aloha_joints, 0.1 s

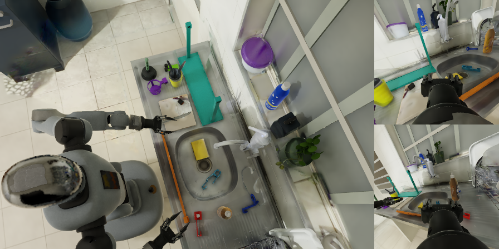R joints -133 62 54 136 42 -5 -20, 310 -225 158, 87 42 -27, 35 -90 -25, 61. L joints 115 -61 -40 -128 -12 11 7, 400 233 91, 90 -28 -33, -36 -90 -23, 60. Camera 347 -166 1444, 8 28 -96, 96 -29 0
[2.001, -1.065, -0.704, -2.236, -0.201, 0.184, 0.120, 0.59, -2.321, 1.075, 0.944, 2.382, 0.737, -0.085, -0.353, 0.60]

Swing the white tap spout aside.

[2.072, -0.889, -0.820, -2.225, -0.139, 0.120, 0.249, 0.39, -2.245, 0.898, 1.187, 2.344, 1.066, -0.277, -0.521, 0.49]
